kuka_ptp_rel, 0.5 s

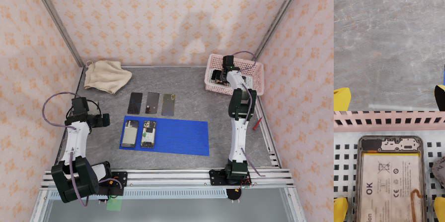R joints -4 147 128 -38 7 11, 620 -365 22, 52 -16 -84, -29 -96 0, 90. L joints 20 65 45 -41 6 10, 270 365 110, 49 4 -87, 9 -100 0, 86. Camera -166 27 945, 50 -2 -86, -1 -100 2

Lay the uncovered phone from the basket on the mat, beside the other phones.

R: PTP_REL {A1 -0.06, A2 1.01, A3 0.36, A4 -0.34, A5 -0.18, A6 -0.07}
R: GRIP(91.3)
L: GRIP(85.0)
